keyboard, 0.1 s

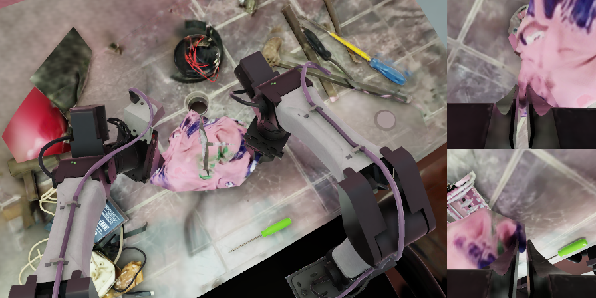R 72 921 228, 0 100 -2, 86 -1 -50, 9. L -132 922 220, 55 73 41, 80 -30 -53, 9. Camera 985, 0 97 25, 100 0 0

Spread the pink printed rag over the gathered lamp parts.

R> d1 f3 w2 x9 L> f1 w1 q1 x9
